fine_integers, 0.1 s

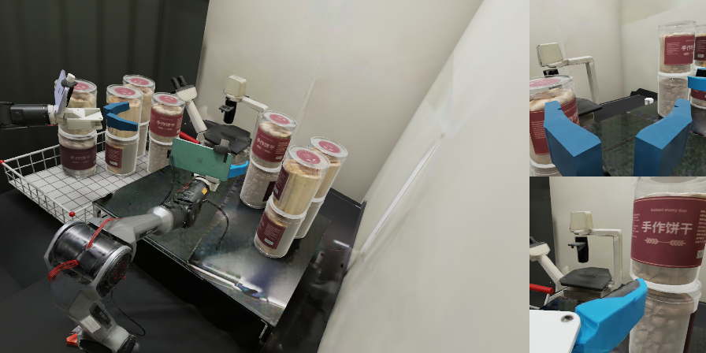R 485 -197 345, 97 24 7, 24 -97 0, 120. L 413 91 371, 79 -60 11, -60 -80 -6, 119. Camera -252 -529 800, 84 21 -51, 39 -87 29
48488,-19745,34528,-20178,-2481,-21535,11966,41320,9124,37069,17398,-6430,19740,11949

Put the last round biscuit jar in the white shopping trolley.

50135,-22840,32886,-20930,-1980,-21502,12016,41981,7323,38404,16840,-6155,19023,12005
